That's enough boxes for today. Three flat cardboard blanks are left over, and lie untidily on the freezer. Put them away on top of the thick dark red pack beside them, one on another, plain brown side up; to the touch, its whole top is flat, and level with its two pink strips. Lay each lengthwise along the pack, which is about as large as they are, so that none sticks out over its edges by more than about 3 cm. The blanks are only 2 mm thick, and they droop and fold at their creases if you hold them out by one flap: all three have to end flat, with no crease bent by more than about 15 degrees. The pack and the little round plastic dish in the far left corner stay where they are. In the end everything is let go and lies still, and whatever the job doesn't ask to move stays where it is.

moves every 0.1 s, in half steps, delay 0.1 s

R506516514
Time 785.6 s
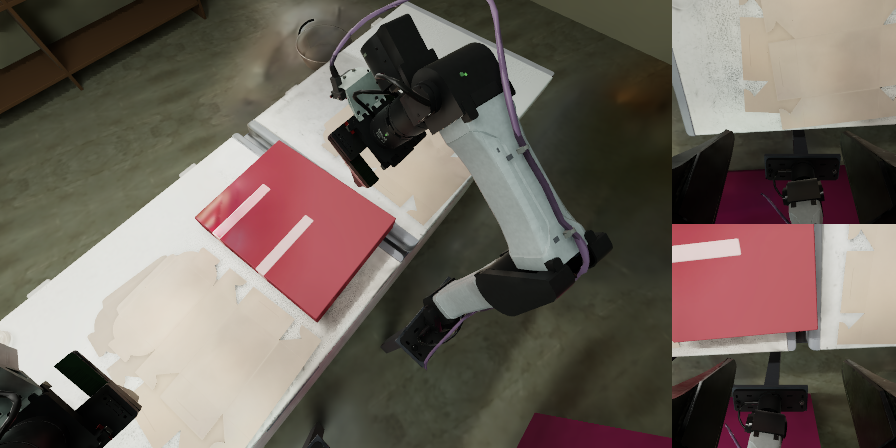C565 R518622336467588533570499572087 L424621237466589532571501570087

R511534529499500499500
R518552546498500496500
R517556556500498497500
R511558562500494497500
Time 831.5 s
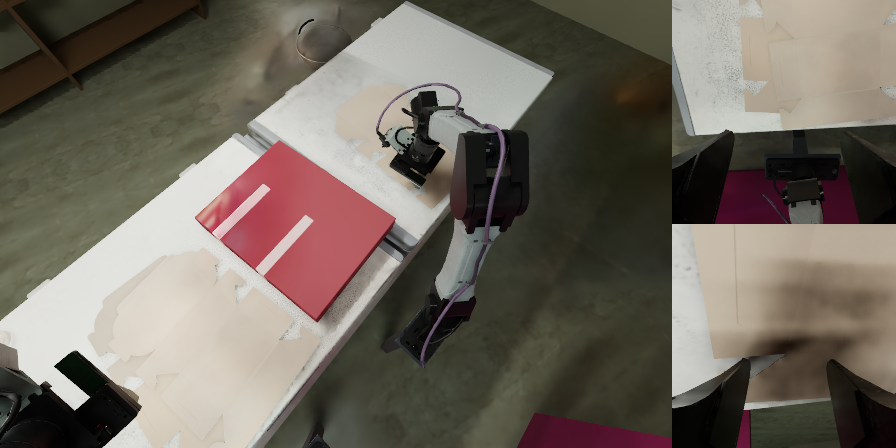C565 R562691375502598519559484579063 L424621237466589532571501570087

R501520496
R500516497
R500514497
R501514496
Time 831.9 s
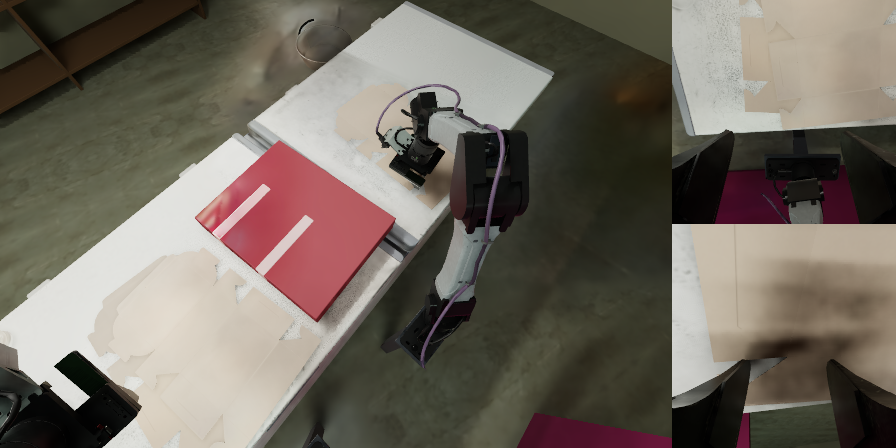C565 R562692375502598520559483579063 L424621237466589532571501570087

R501514493
R500514494
R500514494
R500514494
R503512494
R503514494
R503514494
R500514494
R504512490
R508512488
R512512484
R516512482
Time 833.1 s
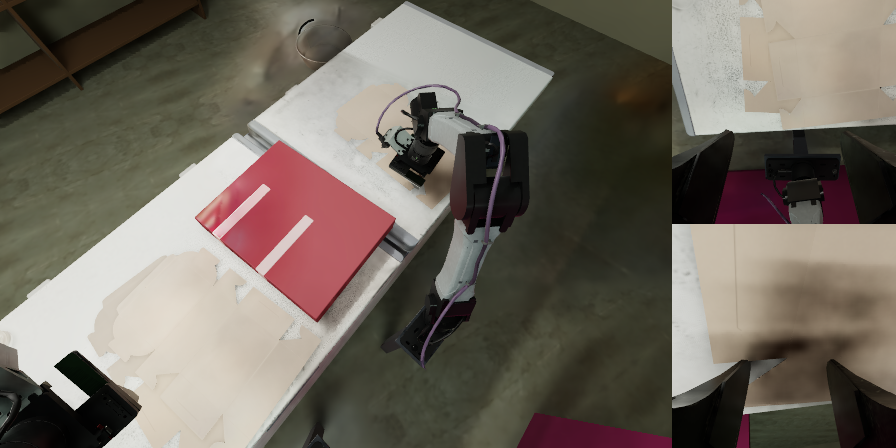C565 R562692375502598520559483579063 L424621237466589532571501570087

R520514478
R524514473
R530514470493498499500
R531514466493498499500
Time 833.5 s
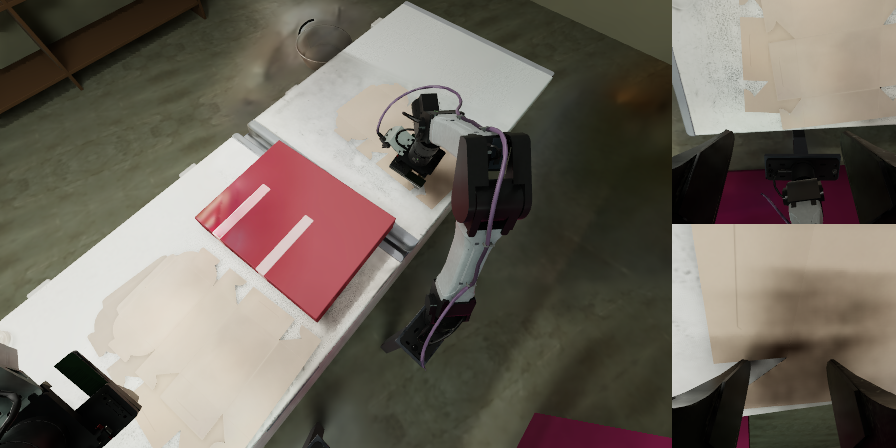C565 R562692375500597523560481578063 L424621237466589532571501570087

R535514464491498498500
R539514460490498496500
R542514457488498495500
R543514453488498495500
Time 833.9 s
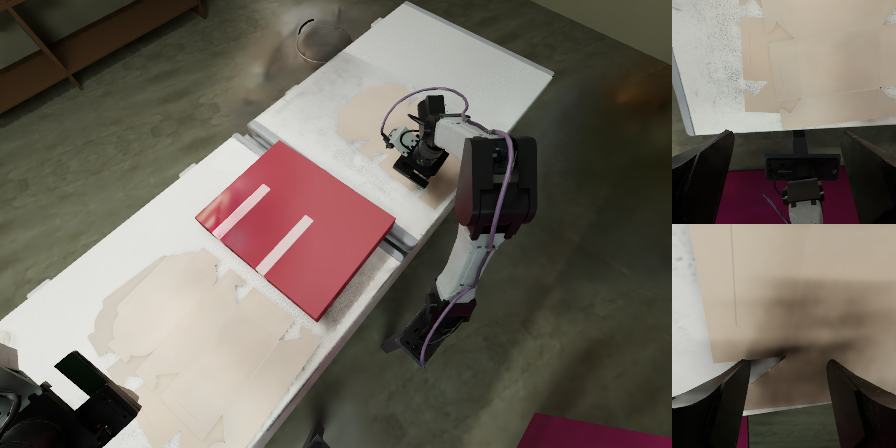C565 R564692374499597525560480578063 L424621237466589532571501570087

R544514449487498493500
R546516447486498495500
R543516447484498494500
R540516447484498494500
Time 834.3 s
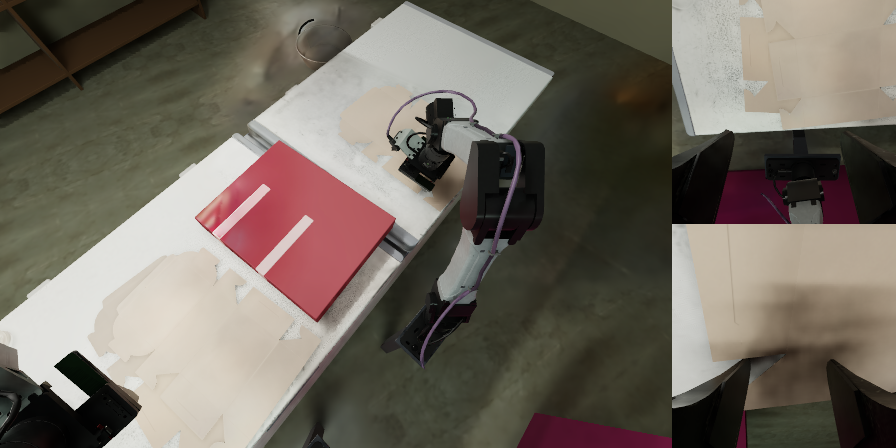C565 R568691372499596527560479577063 L424621237466589532571501570087

R535516448484498494500
R535516448483498495500
R536516446483500495500
R537516445483500495500
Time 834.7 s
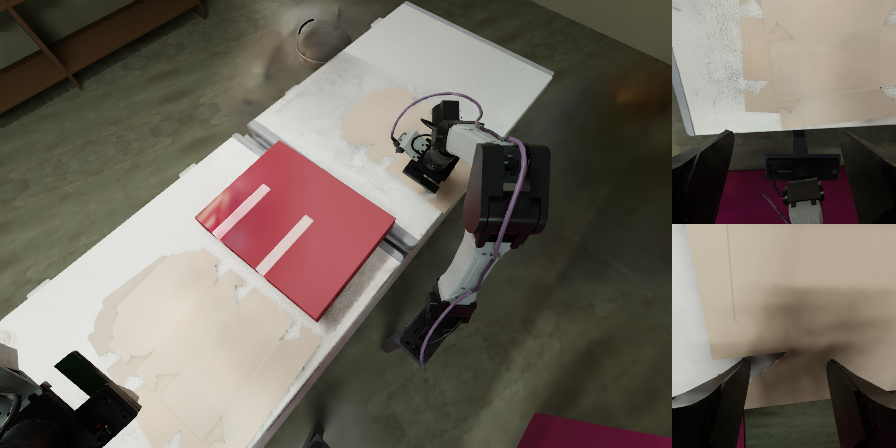C565 R571691371499596527560479577063 L424621237466589532571501570087

R532518448483500495500
R526518451483498495500
R521518454483498495500
R519518455483498495500
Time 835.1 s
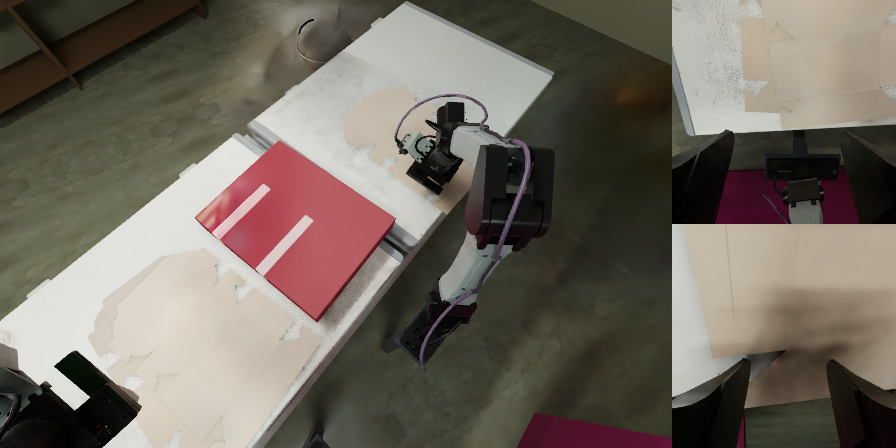C565 R572691370499596527560478577063 L424621237466589532571501570087

R519518455483498495500
R519518455483500495500
R519518455483500495500
R519518455483500495500
R519518455483500495500
R519518455483500495500
R519518455483500495500
R519518455483500495500
R519518455483500495500
R519518455483500495500
R500500500500500500500
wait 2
R501502496
R501504496
R501506496
R505506494
R508506491
R512506487
R515506484
R519506479
R524506476
R529506472
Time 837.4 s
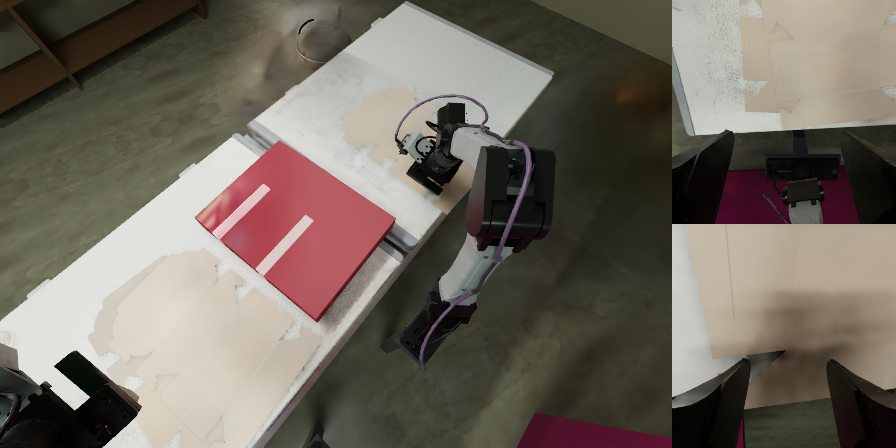C565 R572691370498596529560478577063 L424621237466589532571501570087

R531506466494500497500
R535508462493500496500
R535508459491498495500
R535508459491498495500
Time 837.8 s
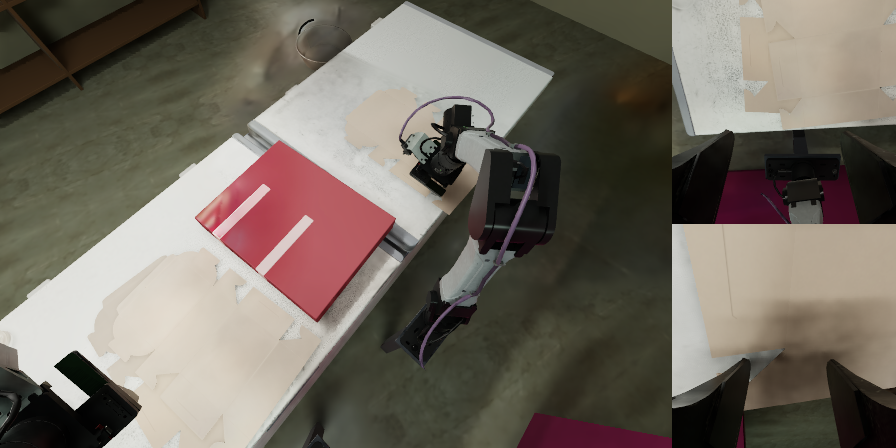C565 R574691369497595532561477576063 L424621237466589532571501570087

R533510455488498495500
R532510453488498495500
R530510452488498495500
R529510451488498495500
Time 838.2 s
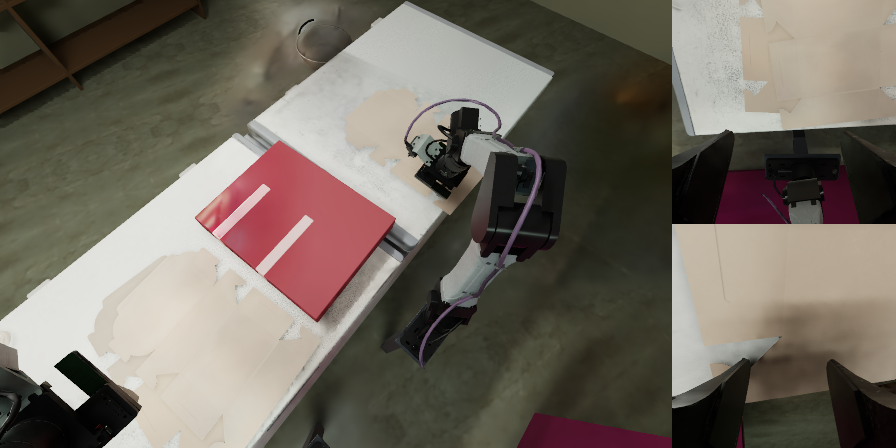C565 R577691368498595533561475576063 L424621237466589532571501570087

R529510451487498496500
R529510451487498496500
R528510449487498499500
R527510446487498499500
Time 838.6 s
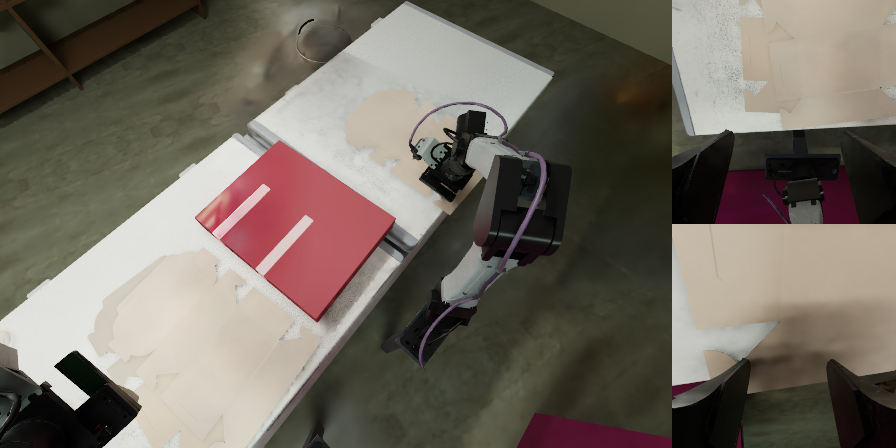C565 R580691365499594533561475575063 L424621237466589532571501570087

R527510446487498499500
R526510445487496499500
R526510445486496498500
R529510442487496499500
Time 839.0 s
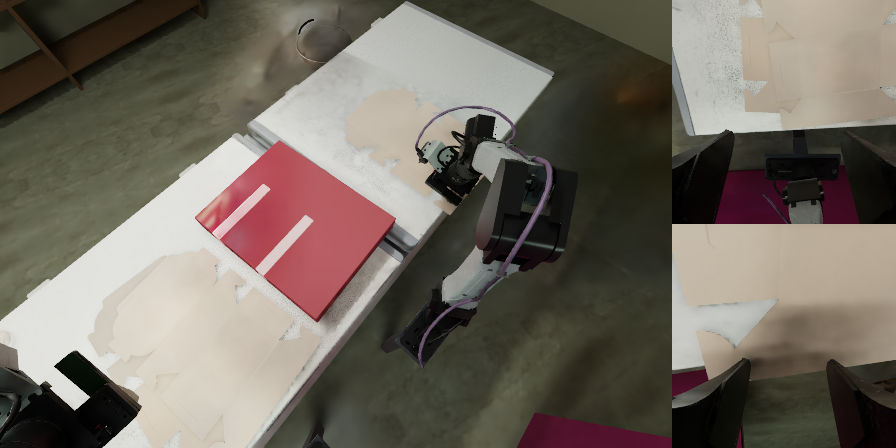C565 R584691363499594533561474575063 L424621237466589532571501570087

R529510439487496499500
R530508438487498499500
R523506445487496499500
R518494460493496499500
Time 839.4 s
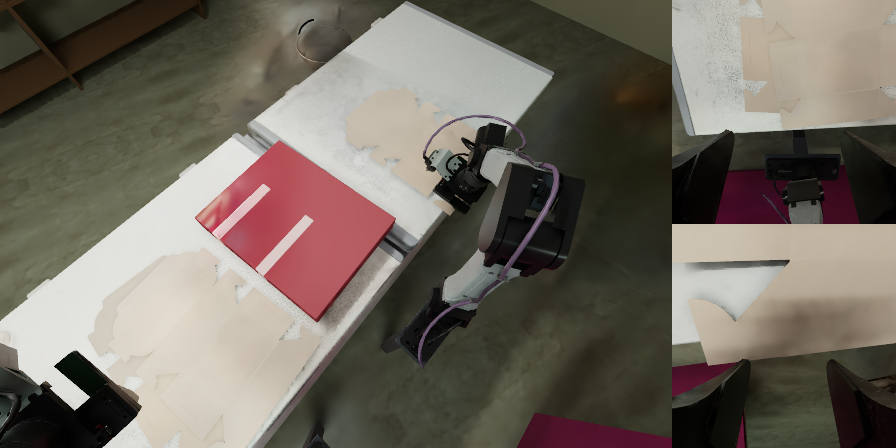C565 R588694355499596527562479576063 L424621237466589532571501570087

R515482481500494497500
R515478487503494497500
R515476489504494498500
R516474488504496498500
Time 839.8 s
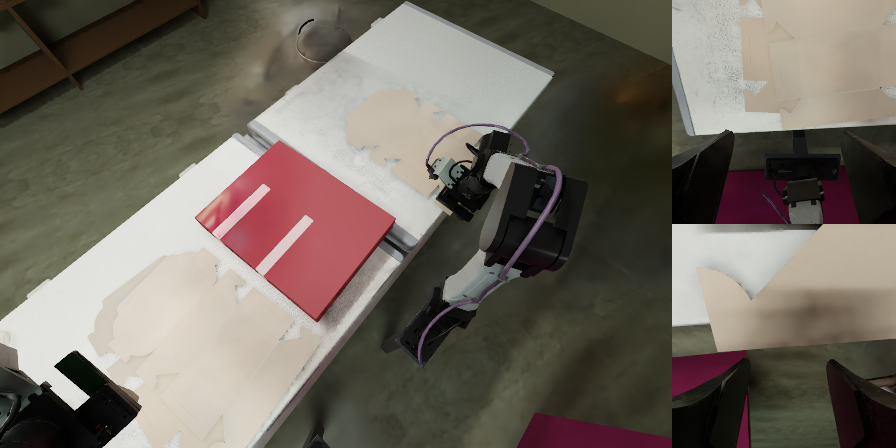C565 R590695352499597525561481577063 L424621237466589532571501570087

R516472488504496498500
R510472493506496500500
R504472496506494500500
R500472497506496500500
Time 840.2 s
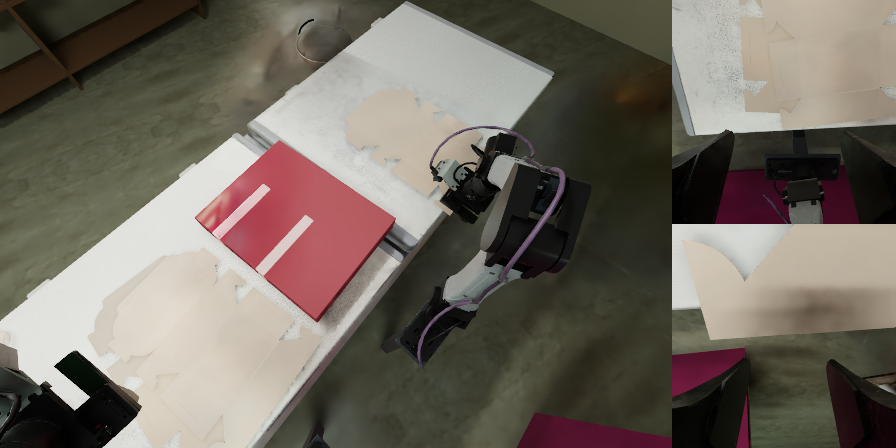C565 R592695351500597525561481577063 L424621237466589532571501570087

R499472499506496500500
R499472499506496500500
R499472499506496500500
R499476499
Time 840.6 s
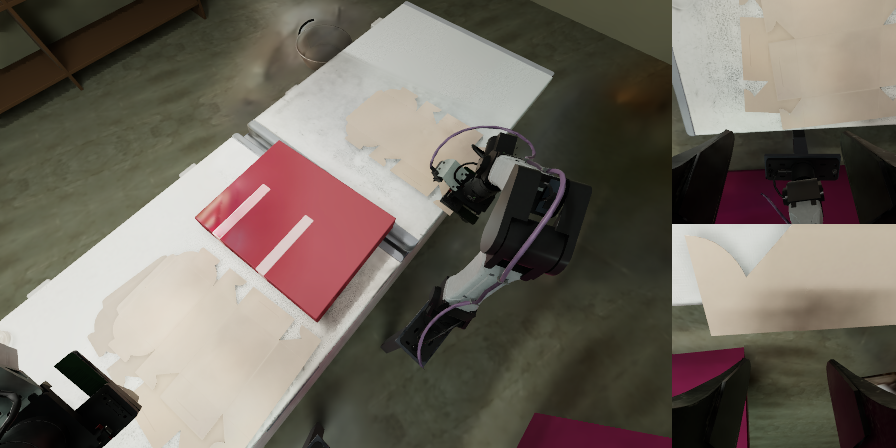C565 R592693351500596526560479577063 L424621237466589532571501570087

R499488499
hold
hold
hold
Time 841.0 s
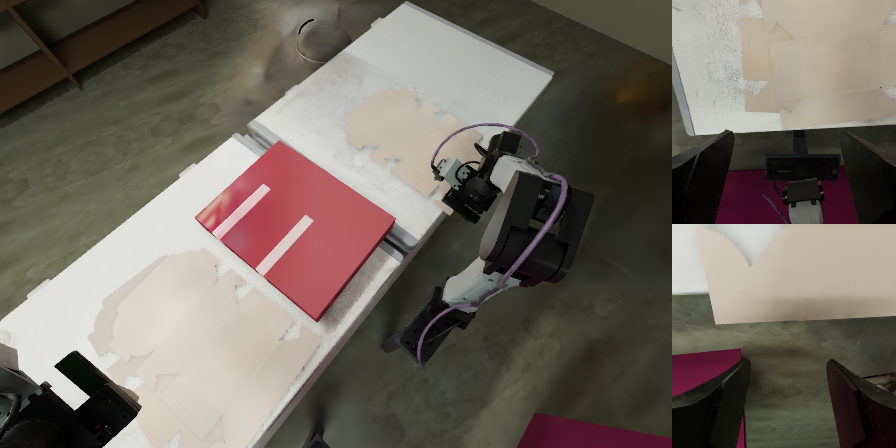C565 R592692350499596527560479577063 L424621237466589532571501570087

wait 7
R503482503
R503466503
R487458518
R473454532501500499500
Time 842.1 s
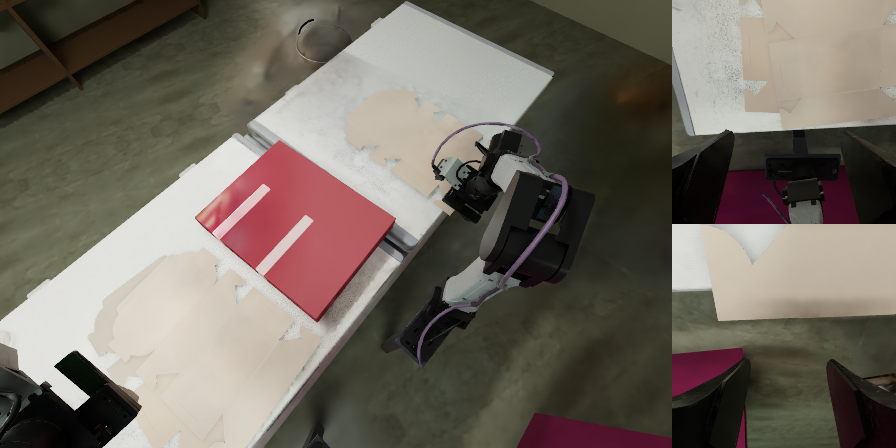C565 R592689350499596527560479577063 L424621236466589532571501570087

R452462546497502497500
R437472551491504498500
R436484550487508496500
R440504545483512495500
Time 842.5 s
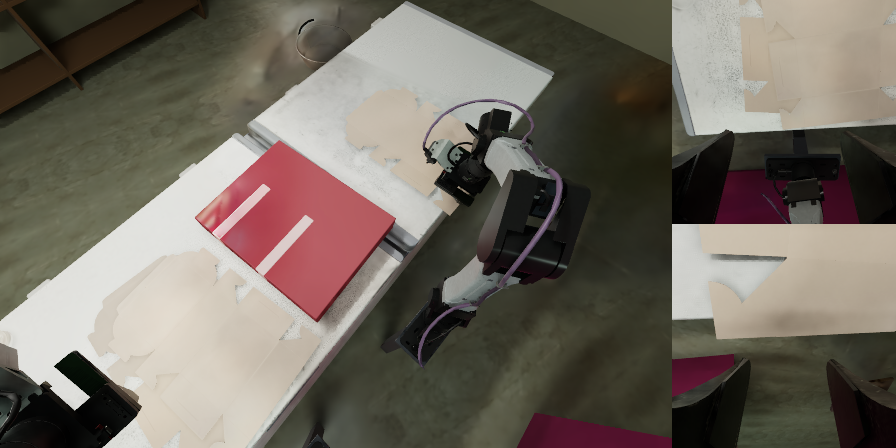C565 R583682361497596529556477579063 L424621236466589532571501570087

R442512539481514494500
R444514541483514492500
R444512543486512492500
R444512546486512492500
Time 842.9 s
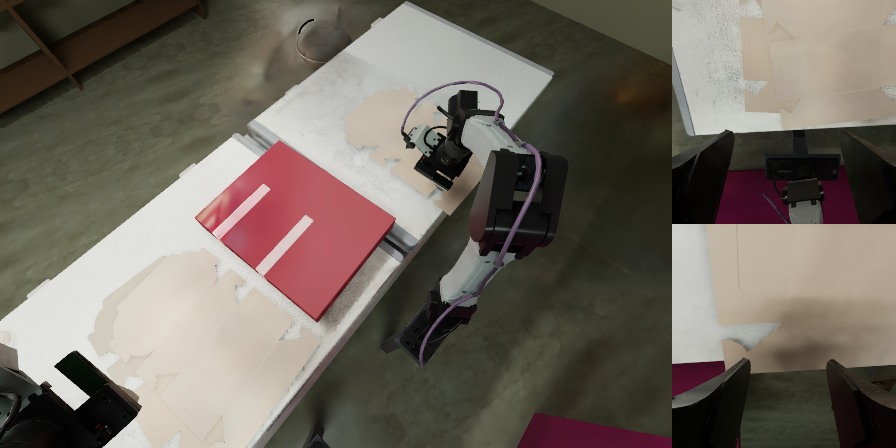C565 R572682370498597524557482580063 L424621236466589532571501570087

R444514546486512492500
R444518546484512491500
R442520542484512491500
R444520541483512489500
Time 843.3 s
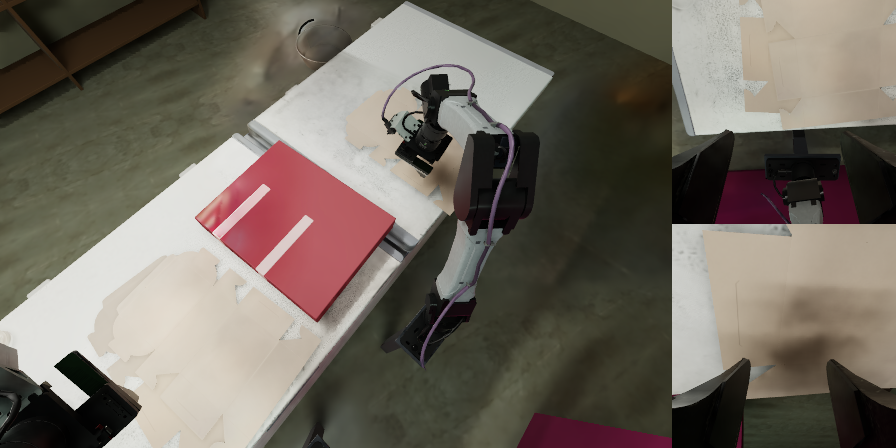C565 R561683381499598521558484580063 L424621236466589532571501570087

R445524536484512488500
R452528532484510488500
R461530519484510488500
R472530513485510489500
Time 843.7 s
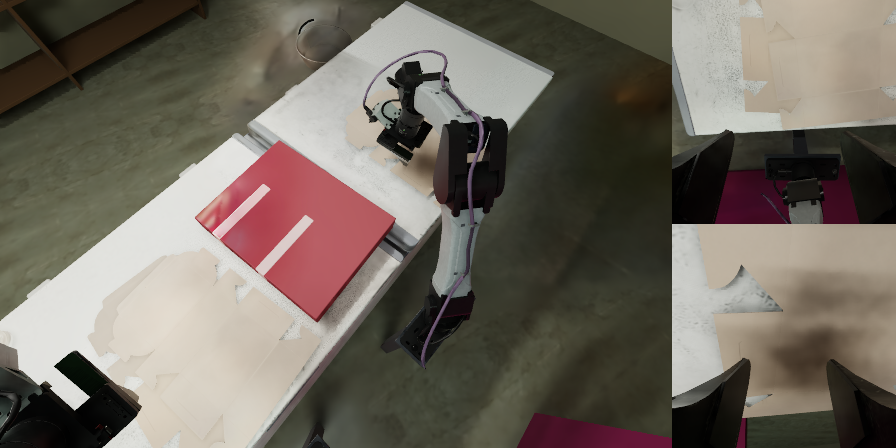C565 R551684390500598517559486580063 L424621236466589532571501570087

R480526507485508489500
R486528503488508489500
R489530500490506491500
R490534496490506491500
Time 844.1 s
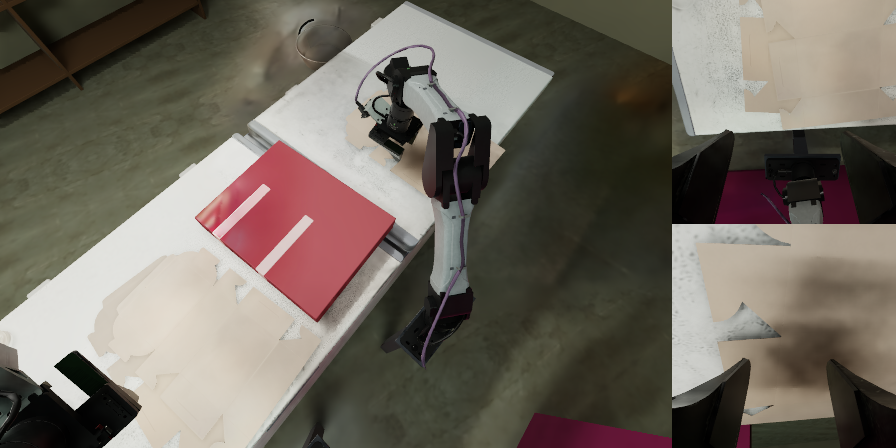C565 R548685393501599515560487579063 L424621236466589532571501570087

R490532499493504490500
R490532502493504490500
R489530503493504490500
R489530503494504492500
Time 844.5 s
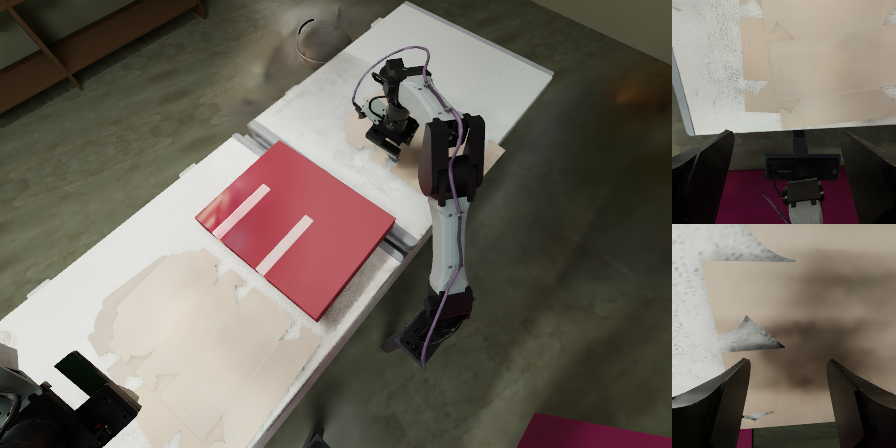C565 R546687395501599514560488579063 L424621236466589532571501570087

R494528497493504490500
R498526493493504490500
R501524493493504490500
R501524493494504492500
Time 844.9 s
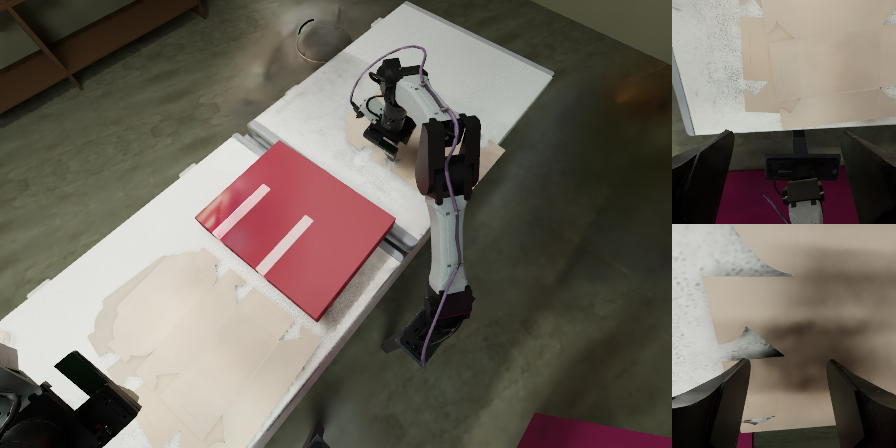C565 R545688395501599514561488579063 L424621236466589532571501570087

R501524493495504490500
R501524493495504490500
R501522493494502492500
R501516496497502494500
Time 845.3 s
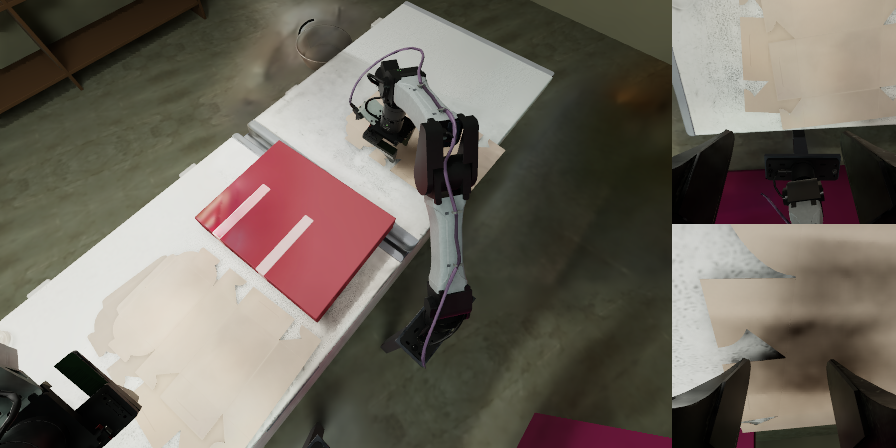C565 R545690395504599512561488578063 L424621236466589532571501570087

R503506497
R503496500
R500496500
R500496500
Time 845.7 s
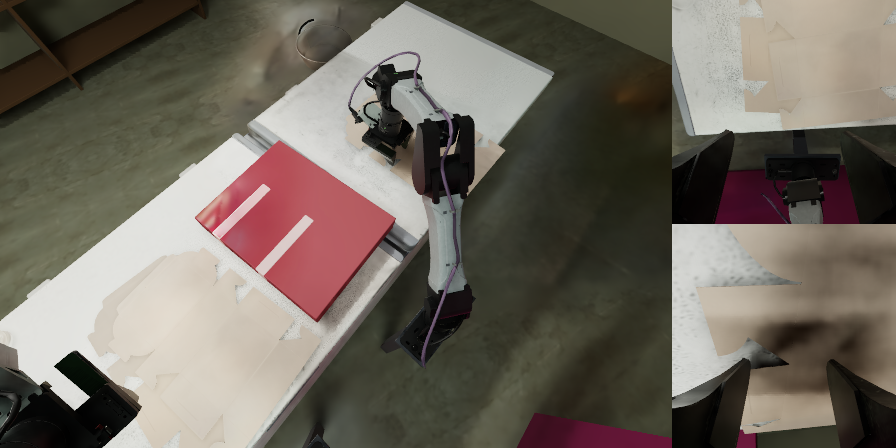C565 R546691394506599511561488578063 L424621236466589532571501570087

hold
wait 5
R500496500
R499494501
R497494503
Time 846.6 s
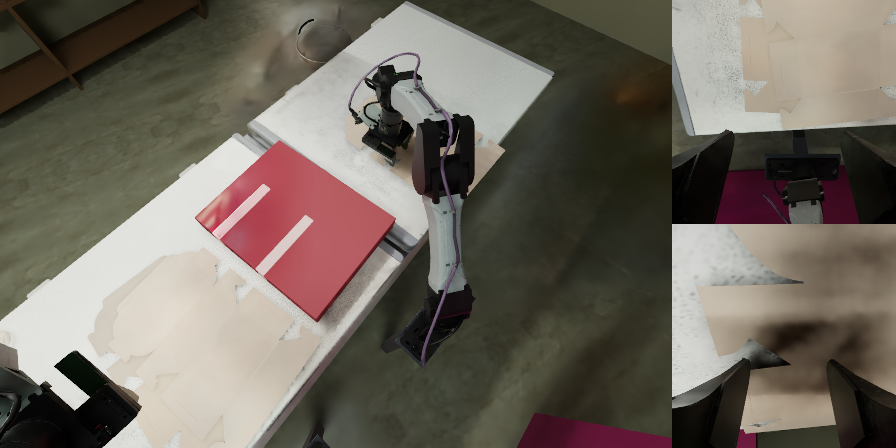C565 R546692394506599511561488578063 L424621236466589532571501570087

R499494504
R499494504
R499502504
R497510506
R497514503
R497516503
R500512500
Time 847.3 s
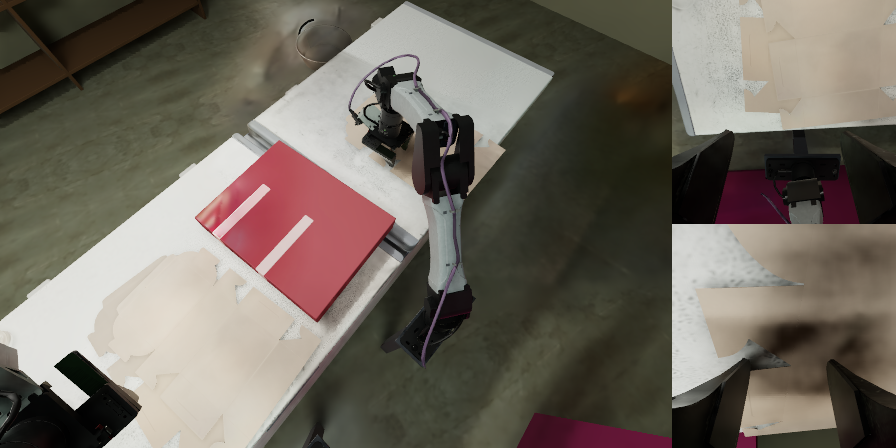C565 R546693394506599511561488578063 L424621236466589532571501570087

R503510497
R505510494
R509510490
R512510487
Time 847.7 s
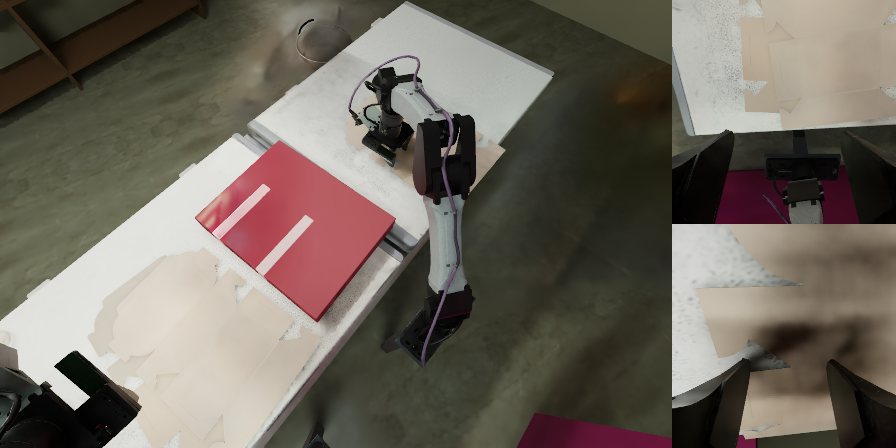C565 R546693394506599513561486578063 L424621236466589532571501570087

R512512484
R516510482
R520512481
R526510478
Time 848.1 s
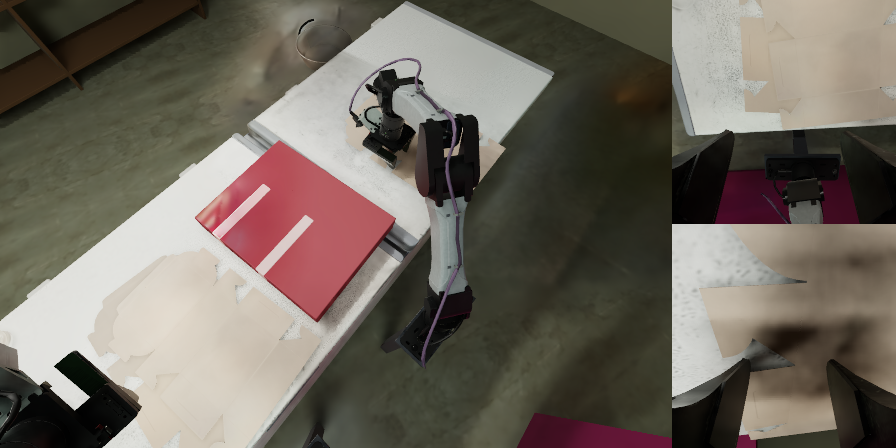C565 R546693392506599513561486578063 L424621236466589532571501570087

R529510478
R533510476
R532510477
R532510477
